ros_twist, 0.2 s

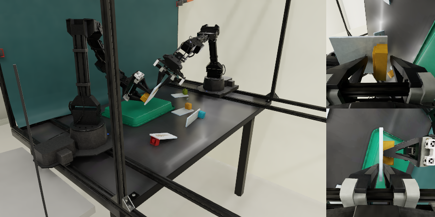R -35 103 190, 40 42 -81, 77 32 55, 5. L 12 141 138, -78 -32 -53, 55 5 -83, 44. Camera -745 899 493, 61 -71 -36, -76 -65 0

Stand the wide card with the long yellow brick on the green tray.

right_twist: {linear: {x: 0.000, y: 0.000, z: 0.000}, angular: {x: 0.00, y: 0.00, z: 0.00}}
right_gripper: {position: 0.000}
left_twist: {linear: {x: 0.051, y: 0.039, z: 0.042}, angular: {x: -0.04, y: -0.05, z: -0.07}}
left_gripper: {position: 0.044}
